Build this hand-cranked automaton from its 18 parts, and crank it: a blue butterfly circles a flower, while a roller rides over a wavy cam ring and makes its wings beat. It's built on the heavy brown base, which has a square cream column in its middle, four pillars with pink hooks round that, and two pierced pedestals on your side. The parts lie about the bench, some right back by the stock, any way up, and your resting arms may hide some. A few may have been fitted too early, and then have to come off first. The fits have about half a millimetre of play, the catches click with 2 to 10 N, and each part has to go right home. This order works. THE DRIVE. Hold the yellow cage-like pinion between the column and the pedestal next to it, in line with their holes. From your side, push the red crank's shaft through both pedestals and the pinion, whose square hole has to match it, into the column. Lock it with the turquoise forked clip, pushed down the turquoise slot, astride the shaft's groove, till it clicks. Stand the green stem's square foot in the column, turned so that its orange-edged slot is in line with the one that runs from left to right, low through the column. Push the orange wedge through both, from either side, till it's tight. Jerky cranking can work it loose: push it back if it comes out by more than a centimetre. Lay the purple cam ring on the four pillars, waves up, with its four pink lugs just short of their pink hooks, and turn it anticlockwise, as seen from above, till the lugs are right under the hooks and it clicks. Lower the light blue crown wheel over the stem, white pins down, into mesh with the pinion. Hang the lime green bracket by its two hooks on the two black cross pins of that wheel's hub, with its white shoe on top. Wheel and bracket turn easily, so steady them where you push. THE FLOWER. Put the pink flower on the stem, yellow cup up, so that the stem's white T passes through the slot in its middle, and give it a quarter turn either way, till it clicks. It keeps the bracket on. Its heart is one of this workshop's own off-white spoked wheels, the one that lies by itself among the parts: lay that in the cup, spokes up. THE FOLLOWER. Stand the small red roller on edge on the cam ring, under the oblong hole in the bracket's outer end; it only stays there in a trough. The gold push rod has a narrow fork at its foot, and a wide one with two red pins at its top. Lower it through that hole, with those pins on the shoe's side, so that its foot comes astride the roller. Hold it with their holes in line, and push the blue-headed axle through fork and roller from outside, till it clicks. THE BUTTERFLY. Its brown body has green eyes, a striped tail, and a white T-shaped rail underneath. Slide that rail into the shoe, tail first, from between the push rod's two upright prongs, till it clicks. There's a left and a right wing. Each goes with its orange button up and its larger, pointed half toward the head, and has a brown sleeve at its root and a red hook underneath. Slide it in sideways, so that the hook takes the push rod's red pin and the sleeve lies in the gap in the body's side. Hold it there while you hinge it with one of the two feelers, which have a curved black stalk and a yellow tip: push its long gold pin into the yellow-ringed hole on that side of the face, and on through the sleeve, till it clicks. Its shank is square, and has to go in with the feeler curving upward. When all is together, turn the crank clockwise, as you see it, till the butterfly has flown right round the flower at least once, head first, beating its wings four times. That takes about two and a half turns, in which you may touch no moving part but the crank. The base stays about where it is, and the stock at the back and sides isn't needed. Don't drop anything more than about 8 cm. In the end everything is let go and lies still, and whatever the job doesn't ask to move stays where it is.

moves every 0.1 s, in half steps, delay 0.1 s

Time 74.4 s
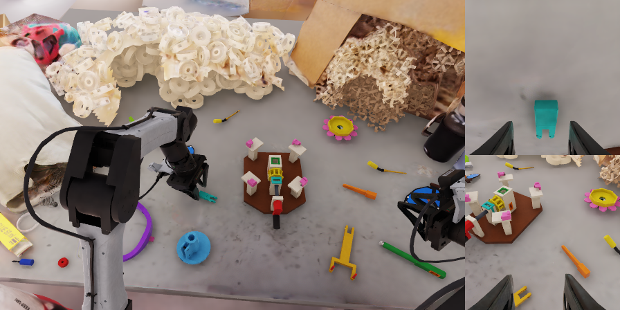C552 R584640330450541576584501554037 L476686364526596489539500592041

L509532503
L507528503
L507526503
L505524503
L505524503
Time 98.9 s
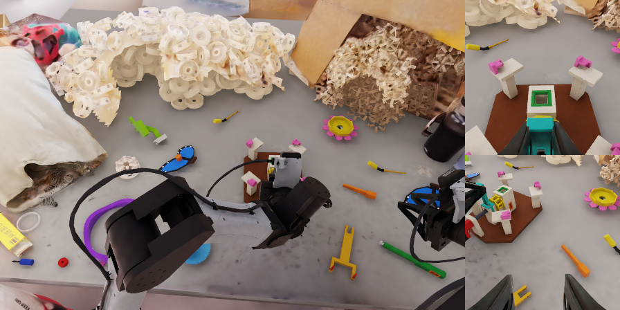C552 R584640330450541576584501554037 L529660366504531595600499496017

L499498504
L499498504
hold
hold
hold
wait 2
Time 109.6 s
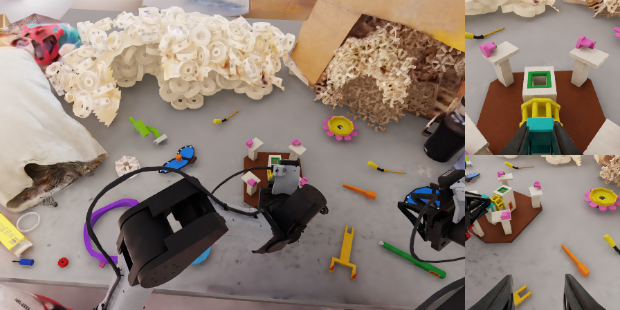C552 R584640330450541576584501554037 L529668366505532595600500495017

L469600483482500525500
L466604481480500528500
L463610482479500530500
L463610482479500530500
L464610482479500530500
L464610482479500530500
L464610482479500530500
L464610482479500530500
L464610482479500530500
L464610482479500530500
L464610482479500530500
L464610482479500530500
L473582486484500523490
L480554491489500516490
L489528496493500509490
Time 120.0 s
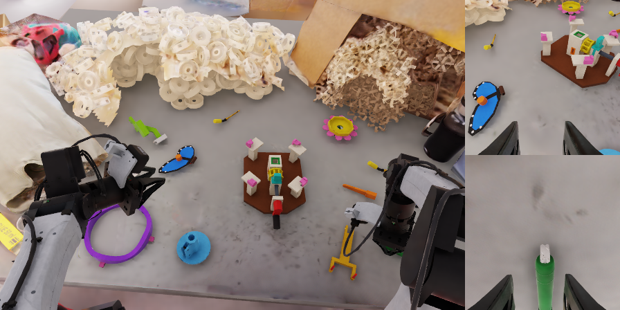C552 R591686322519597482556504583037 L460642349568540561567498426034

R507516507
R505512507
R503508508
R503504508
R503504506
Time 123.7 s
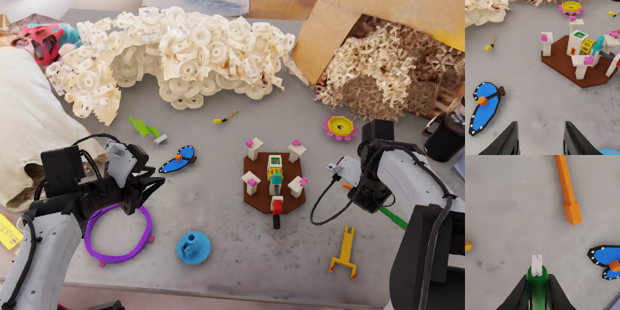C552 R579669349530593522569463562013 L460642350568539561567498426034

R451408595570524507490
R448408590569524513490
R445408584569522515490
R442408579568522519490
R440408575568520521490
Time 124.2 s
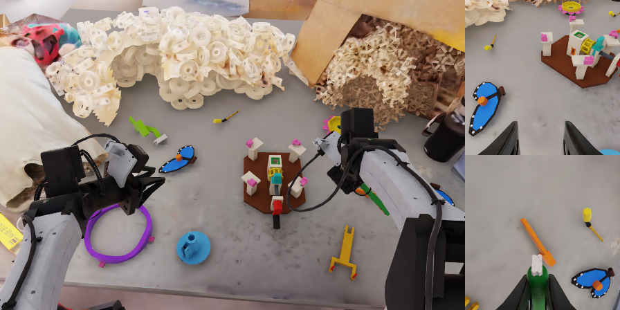C552 R568661362529584546577451542013 L460642350568539561567498426034

R435406572569520525490
R434406568569518527490
R432402564568516531490
R431398560568516533490
R430396556569514537490
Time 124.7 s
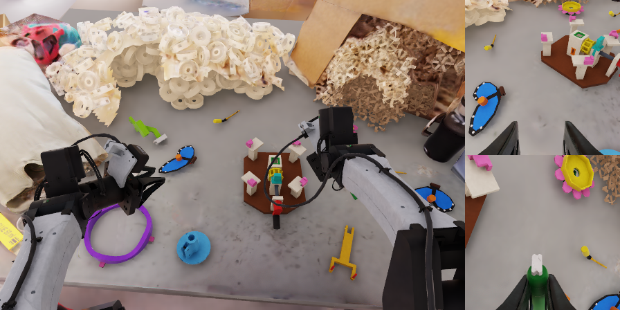C552 R556654372523573565586453522013 L460642350568539561567498426034

R427396551567514539490
R428394544568512541490
R428390542566510544490
R429390534564510546490
R428388532564508546490
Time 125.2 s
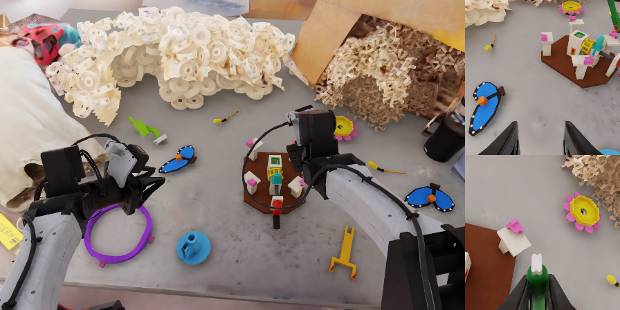C552 R542648377514559580594467508013 L460642350568539561567498426034

R437394525560506545490
R446398519556506541490
R456402515551506538490
R460402513549504536490
R461406509546502535490
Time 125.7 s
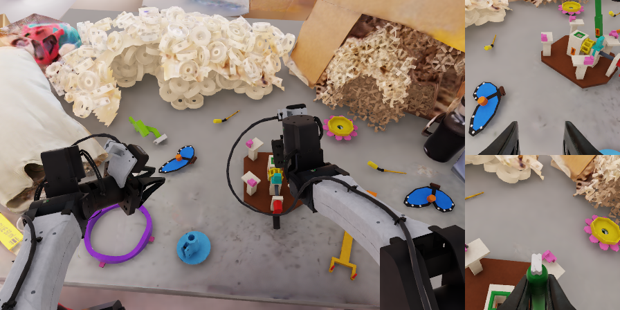C552 R532644379506546589599483502013 L460642350568539561567498426034

R465410508542502534490
R471412507539502528490
R475414506537502526490
R476422504535502525490
R476428502532500523490
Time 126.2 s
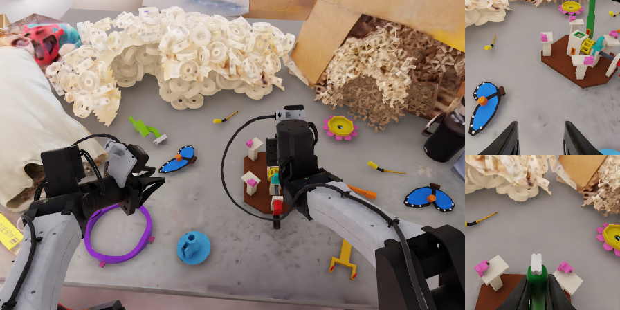C552 R529642380505538592600492498013 L460642350568539561567498426034

R474432504530498521490
R474436504530496519490
R474440504528494520490
R472438505525494518490
R473438507525494518490
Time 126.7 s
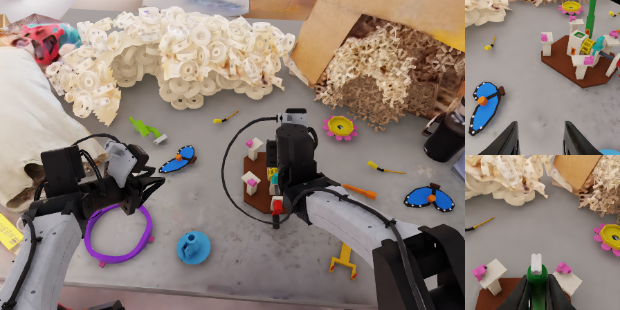C552 R530642379506536593600493496013 L460642350568539561567498426034

R473436507523494516490
R471436507523494516490
R473436507523494516490
R473436507523494516490
R473438507523492516490
R473438507523492516490
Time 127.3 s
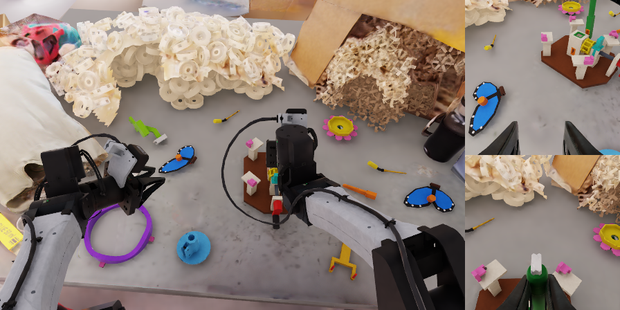C552 R530642379507535593600494495013 L460642350568539561567498426034

R473442507523492514490
R473448507519490515490
R473456507516490513490
R472462505514490512490
R472462505514490512490
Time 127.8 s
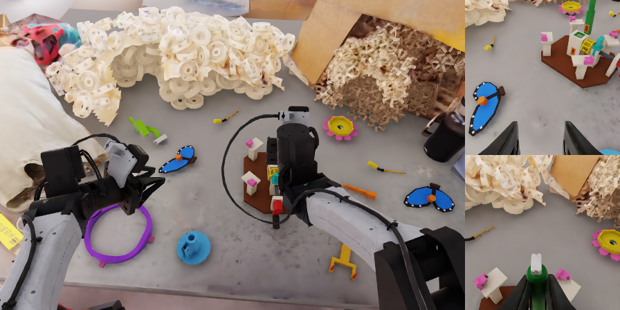C552 R530639379508532594600495493013 L460642350568539561567498426034

R472464505514490512490
R472464505514490512490
R472464505514490512490
R472464505514490512490
R483468505512490512490
R491472506512490512490
R497474505512490512490
R504486501508490511490
R532512499
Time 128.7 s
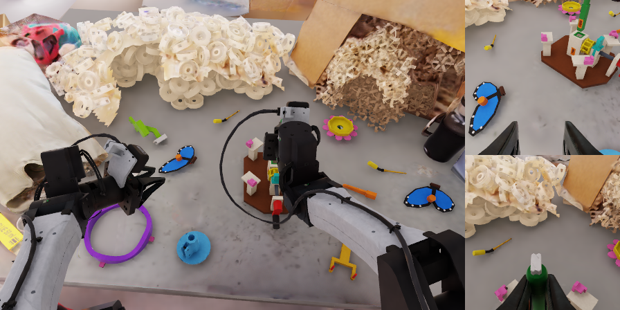C552 R525632380497523597600506502013 L460642350568539561567498426034

R548532498493506493490
R557534499490508489490
R560530498490510489490
R552520497490512489490
R544514497490512488490
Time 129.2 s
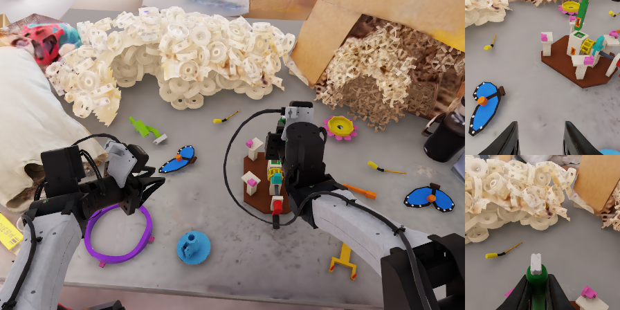C552 R527632380493522597600509505013 L460642350568539561567498426034

R538514498490512488490
R538514498487512486490
R536512500489512486490
R535508502489512486490
R527506504492514487490
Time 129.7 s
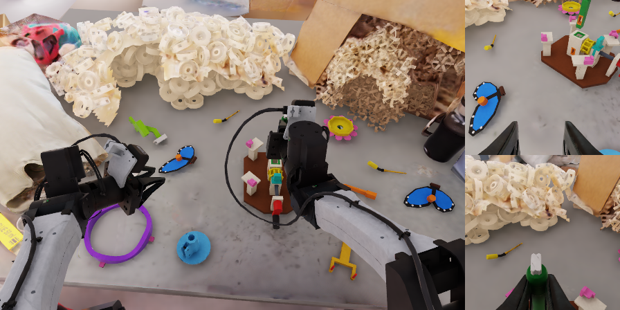C552 R527631379493523597599509505013 L460642350568539561567498426034

R519508503490512488490
R511514502490512488490
R514518502489514486490
R519522505489516486490
R529526505489518484490
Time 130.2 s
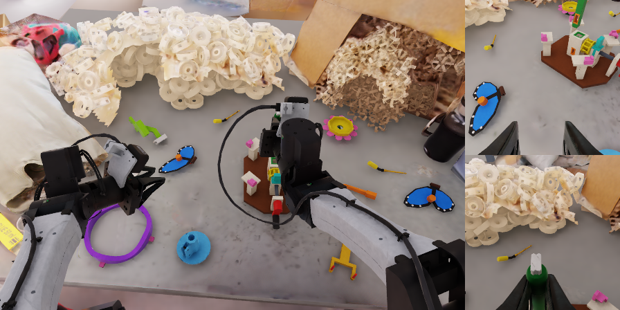C552 R521628379490522597599510508013 L460642350568539561567498426034

R536530508489518484490
R536538508487518484490
R538542508487518484490
R536544510487516484490
R538548510487516484490
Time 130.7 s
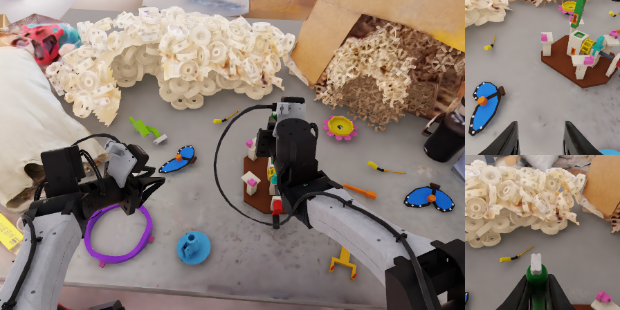C552 R520628378490521597599510508013 L460642350568539561567498426034

R540550510487516484490
R540550510487516484490
R540548510487516484490
R540550510487516484490
R540550510487516484490
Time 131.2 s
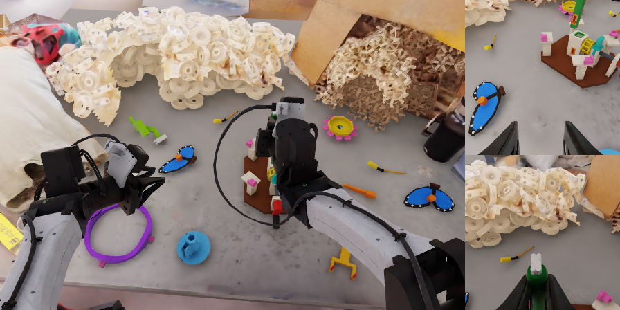C552 R520628379491522597599510507013 L460642350568539561567498426034

R537544506487514484490
R529530503492512487490
R524518500494508491490
R514514498495504495490
R506512497
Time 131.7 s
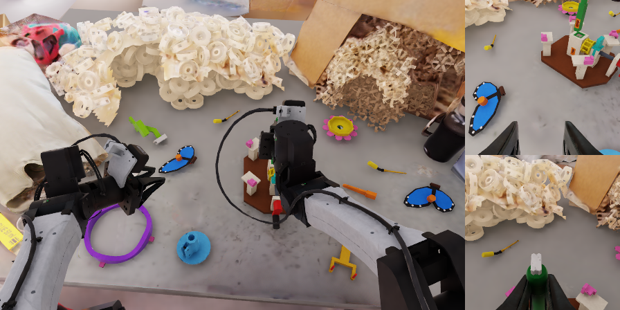C552 R524633380499526597600504500013 L460642350568539561567498426034

R500508498
R498504498
hold
hold
hold
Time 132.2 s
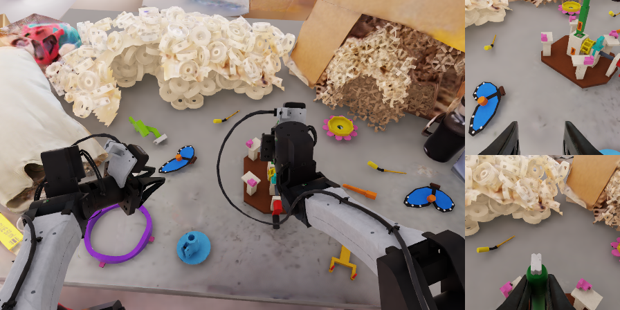C552 R525634379499527596600503500013 L460642350568539561567498426034

hold
R502498502
R509500503
R509500503
R509500503
R505498503
R503500504
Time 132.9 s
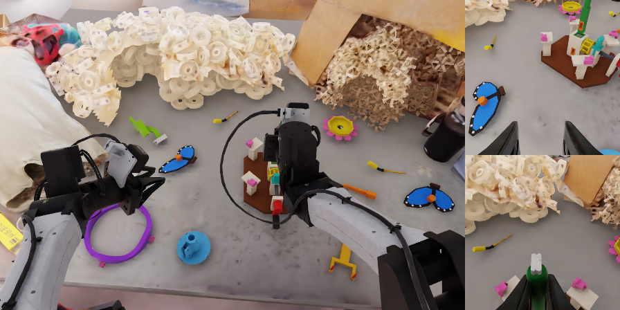C552 R527635380500528596600503499013 L460642350568539561567498426034

R500500502
R498502502
R496502503
R496498503
R495494505
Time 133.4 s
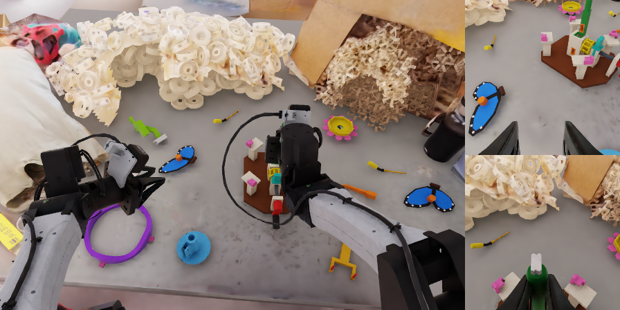C552 R528637380499529596600503500013 L460642350568539561567498426034

R495494505
R495494505
R496492503
R496492503
R496492503
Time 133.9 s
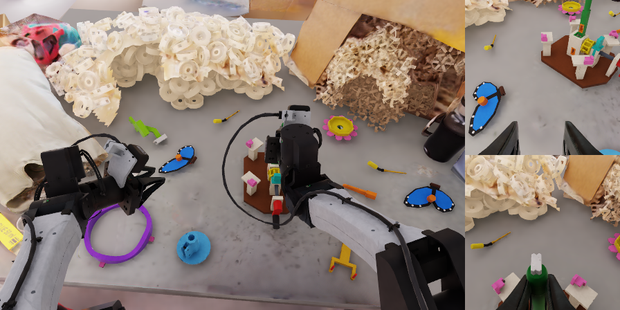C552 R527637380499528596600503500013 L460642350568539561567498426034

R496494503
R498496502
hold
hold
hold
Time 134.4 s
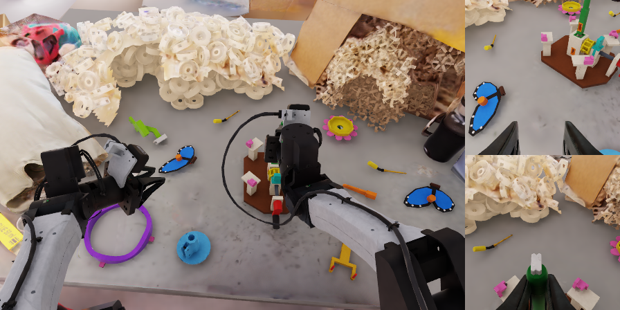C552 R527636380498527596600504501013 L460642350568539561567498426034

hold
R498498498
R493496497
R493494497
R493492497
R496490499
R495490497
R496492499
R496494499
R496498499
R496500499
R496500499
R496500499
R496500499
R496500499
R496500499
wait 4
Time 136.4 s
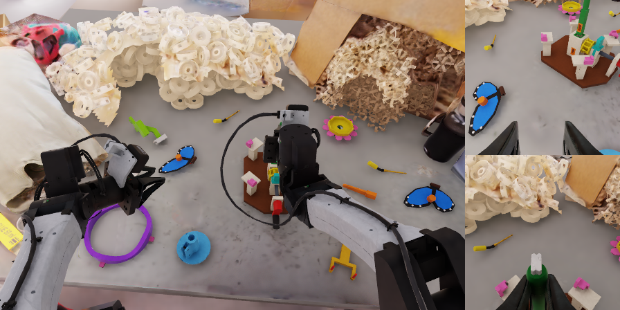C552 R527636380499527596600503500013 L460642350568539561567498426034

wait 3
R498500500
R498502500
R498504500
R500504500
R500504500
R500506500
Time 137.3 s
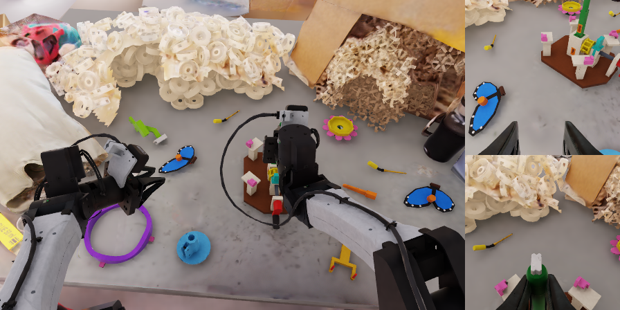C552 R526637380499527596600503500013 L460642350568539561567498426034

R502510498
R502512498498500500490
R502514498
R502516498
R501520496496500499490
R501518496
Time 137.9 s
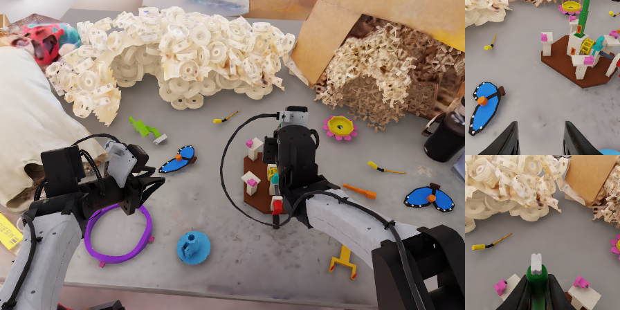C552 R527637380499527596600503500013 L460642350568539561567498426034

R499518496
R499514496
R499514496
R499514496
R499514496
R499514496
R499514496
R499512496
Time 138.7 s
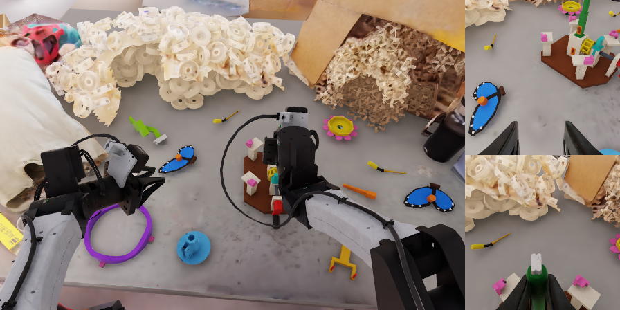C552 R527638380500527596600503500013 L460642350568539561567498426034

R499512496
R499512496
R499512496
R500510498
R500510498
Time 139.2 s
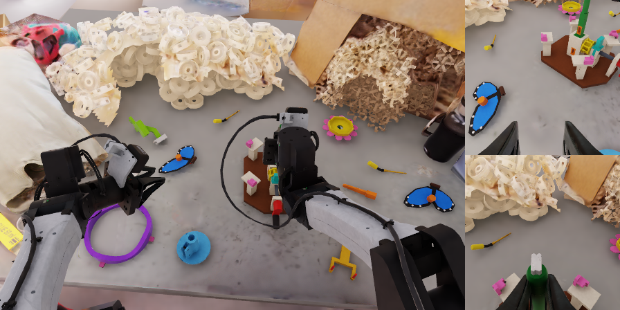C552 R527638380500527596600503500013 L460642350568539561567498426034

R500510498
R500510498
R502510498
R502510498
R502510498
R502510498
R502510498
R502508498
R502508498
R502508498
R502508498
R500514498498500498508
R500518498
R500524498
R499510504
R497506507506502501500
R497510507506502501500
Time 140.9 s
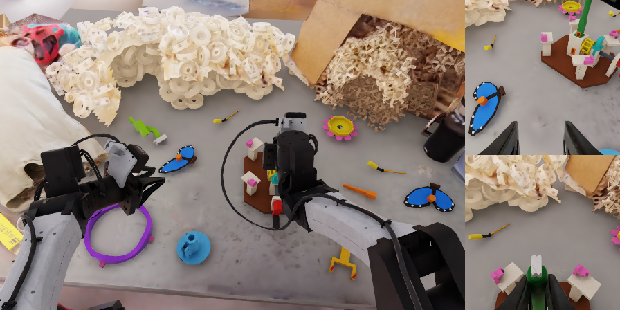C552 R527642379499530595600502500014 L460642350568539561567498426034

R497514507
R497514505506502501500
R497514505506500499500
R497516505
R495520505
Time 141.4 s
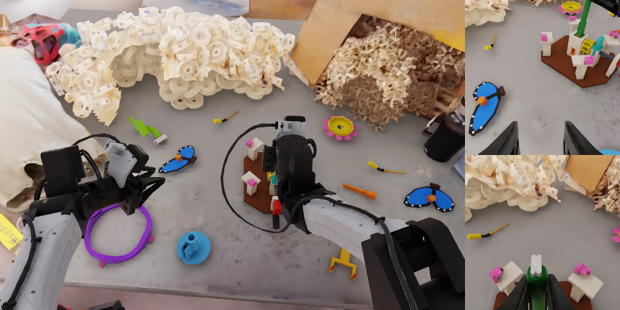C552 R527644379499529596600503500013 L460642350568539561567498426034

R497522505
R497522505
R496520503
R496518503504502499500
R496522503
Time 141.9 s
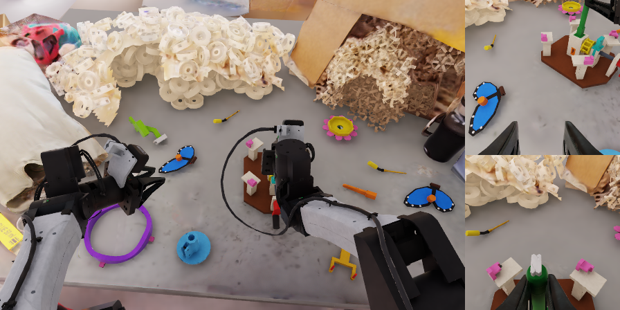C552 R526648379499529596600502500014 L460642350568539561567498426034

R496524503
R496520503
R496516503
R496516503
R496524499502502500500
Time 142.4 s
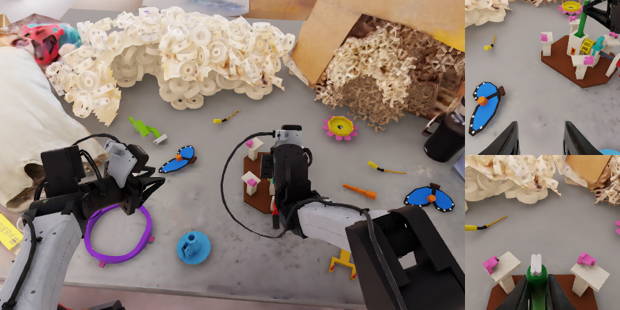C552 R526652380500530596600501500014 L460642350568539561567498426034

R497528496500502498500
R499532494495502497500
R499538492493500497500
R500544490489500496500
R500544490489500496500
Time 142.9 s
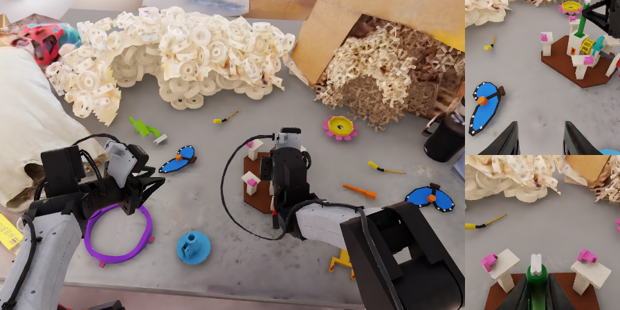C552 R526653380500528596600502499013 L460642350568539561567498426034

R500548488487500494500
R500554486485500494500
R502558486483500493500
R501564484481500493500
R501566484481500493500
R501566484481500493500
R501566484481500493500
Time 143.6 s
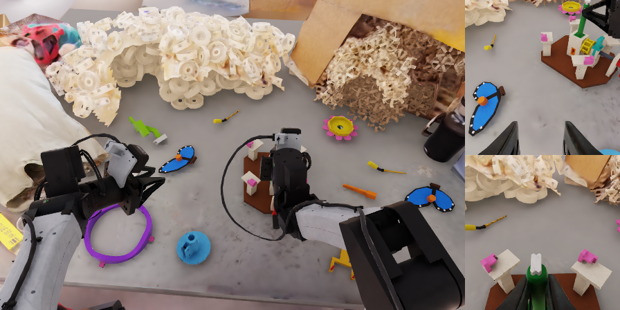C552 R526653380500528596600502499013 L460642350568539561567498426034

R501566484481500493500
R501566484481500493500
R501566484481500493500
R501566484481500493500
R501566484478500491500
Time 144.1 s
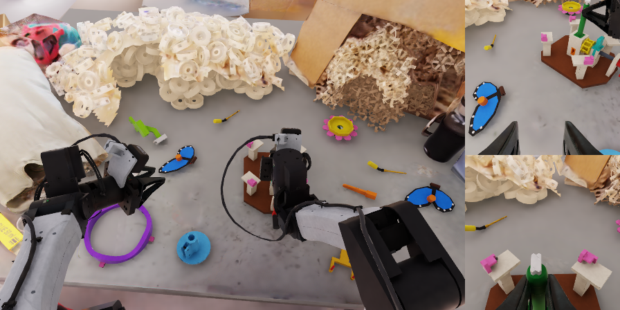C552 R526653380500527596600502499013 L460642350568539561567498426034

R501566484478500491500
R500550488485500494490
R501532492489500496490
R499516496493500497490
R500500500498500500490
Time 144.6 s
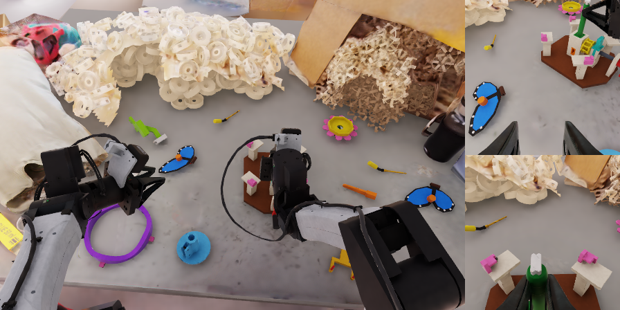C552 R526653380500527596600502499013 L460642350568539561567498426034

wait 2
R500500500498500498519
R500500500498500498519
R500498500500500500516
R498466512515500504500
R495452517521500507500
R495450517521500507500
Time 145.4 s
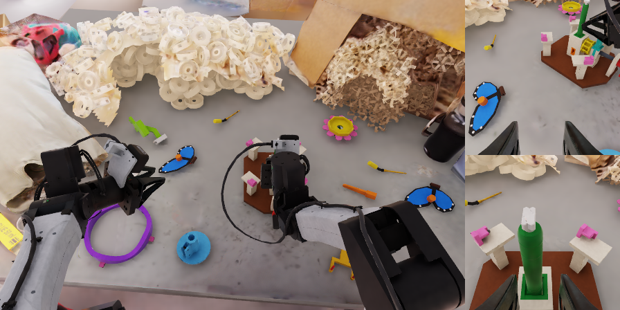C552 R527660377501537593600499500031 L460642350568539561567498426034

R497454517519502507500
R496458515517502505500
R498464512515500504500
R498472511511500504500
R499478508509500503500
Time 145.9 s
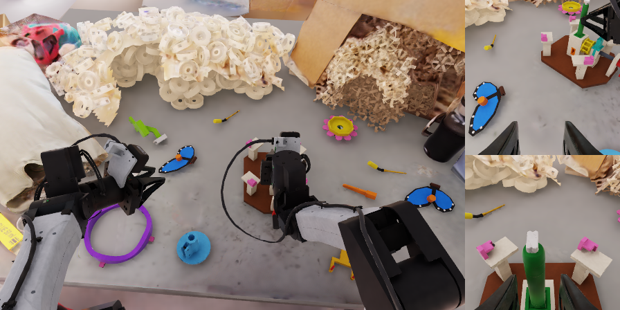C552 R526656379500531595600501500031 L460642350568539561567498426034

R499486504
R500494502
hold
hold
hold
